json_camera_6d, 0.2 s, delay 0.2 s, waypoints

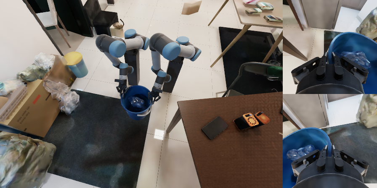R -186 12 1246, -8 98 18, -95 -13 30, 17. L 97 78 1208, -31 91 27, -95 -32 -1, 17. Camera 830, 0 -51 -86
{"right": {"position": [-0.186, 0.012, 1.246], "rotation": [-0.315, 0.146, -0.938, -0.946, -0.131, 0.297], "gripper": 0.017}, "left": {"position": [0.097, 0.078, 1.208], "rotation": [-0.074, 0.260, -0.963, -0.948, -0.318, -0.013], "gripper": 0.017}}

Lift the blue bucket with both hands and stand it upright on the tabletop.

{"right": {"position": [-0.177, 0.002, 1.223], "rotation": [-0.330, 0.140, -0.934, -0.939, -0.153, 0.309], "gripper": 0.000}, "left": {"position": [0.103, 0.069, 1.183], "rotation": [-0.090, 0.256, -0.962, -0.941, -0.338, -0.002], "gripper": 0.000}}
